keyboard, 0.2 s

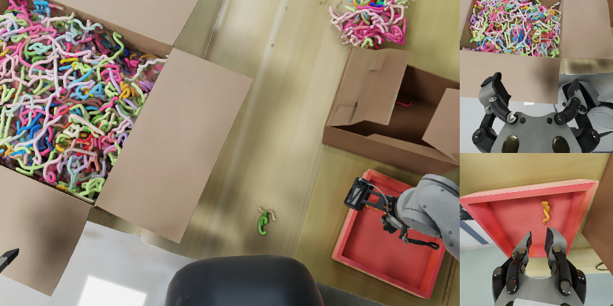R 373 1168 116, -3 100 3, 49 -1 87, 26. L -452 929 51, 27 60 75, 94 -2 -33, 121. Camera 1259, 0 98 22, 100 0 0

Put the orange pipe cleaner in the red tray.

R> d6 f22 w12 k1 q1 l1 z6
